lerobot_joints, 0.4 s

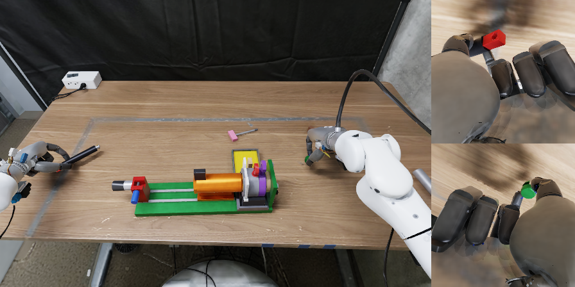R joints -58 -35 -12 -114 -66 -15 48, 540 -267 39, -3 -8 -100, -95 32 0, 20, tips -54 -151 226, -53 -179 225, -27 -140 130, -8 -146 121, 9 -152 116. L joints 73 54 1 -91 10 10 4, 528 488 33, 28 -31 -91, 72 69 -1, 18, tips -57 158 216, -58 186 217, -28 152 127, -8 158 118, 9 162 111. Camera 64 4 642, 67 3 -74, 2 -100 -2
{"right_j1.pos": -58.4, "right_j2.pos": -34.5, "right_j3.pos": -12.1, "right_j4.pos": -113.8, "right_j5.pos": -66.3, "right_j6.pos": -14.7, "right_j7.pos": 47.6, "right_grip.pos": 20, "right_thumb_x.pos": -53.9, "right_thumb_y.pos": -150.8, "right_thumb_z.pos": 225.8, "right_index_x.pos": -52.8, "right_index_y.pos": -179.1, "right_index_z.pos": 225.3, "right_middle_x.pos": -27.4, "right_middle_y.pos": -139.9, "right_middle_z.pos": 130.5, "right_ring_x.pos": -7.8, "right_ring_y.pos": -146.3, "right_ring_z.pos": 121.5, "right_little_x.pos": 8.7, "right_little_y.pos": -151.8, "right_little_z.pos": 116.1, "left_j1.pos": 72.6, "left_j2.pos": 54.4, "left_j3.pos": 0.9, "left_j4.pos": -91.1, "left_j5.pos": 10.1, "left_j6.pos": 9.5, "left_j7.pos": 3.5, "left_grip.pos": 18, "left_thumb_x.pos": -56.7, "left_thumb_y.pos": 157.5, "left_thumb_z.pos": 216.2, "left_index_x.pos": -57.8, "left_index_y.pos": 185.5, "left_index_z.pos": 216.7, "left_middle_x.pos": -27.8, "left_middle_y.pos": 151.9, "left_middle_z.pos": 126.8, "left_ring_x.pos": -8.5, "left_ring_y.pos": 157.5, "left_ring_z.pos": 117.9, "left_little_x.pos": 9.2, "left_little_y.pos": 162.2, "left_little_z.pos": 111.3}

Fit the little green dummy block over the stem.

{"right_j1.pos": -58.4, "right_j2.pos": -34.7, "right_j3.pos": -12.0, "right_j4.pos": -113.8, "right_j5.pos": -66.4, "right_j6.pos": -14.8, "right_j7.pos": 47.3, "right_grip.pos": 12, "right_thumb_x.pos": -53.9, "right_thumb_y.pos": -150.8, "right_thumb_z.pos": 225.8, "right_index_x.pos": -52.8, "right_index_y.pos": -179.0, "right_index_z.pos": 225.3, "right_middle_x.pos": -27.4, "right_middle_y.pos": -139.9, "right_middle_z.pos": 130.5, "right_ring_x.pos": -7.8, "right_ring_y.pos": -146.3, "right_ring_z.pos": 121.5, "right_little_x.pos": 8.7, "right_little_y.pos": -151.8, "right_little_z.pos": 116.1, "left_j1.pos": 72.4, "left_j2.pos": 54.5, "left_j3.pos": 0.8, "left_j4.pos": -91.1, "left_j5.pos": 10.1, "left_j6.pos": 9.2, "left_j7.pos": 3.7, "left_grip.pos": 10, "left_thumb_x.pos": -56.9, "left_thumb_y.pos": 157.0, "left_thumb_z.pos": 216.4, "left_index_x.pos": -57.7, "left_index_y.pos": 185.3, "left_index_z.pos": 216.7, "left_middle_x.pos": -27.9, "left_middle_y.pos": 151.9, "left_middle_z.pos": 126.7, "left_ring_x.pos": -8.5, "left_ring_y.pos": 157.6, "left_ring_z.pos": 117.8, "left_little_x.pos": 9.2, "left_little_y.pos": 162.2, "left_little_z.pos": 111.3}
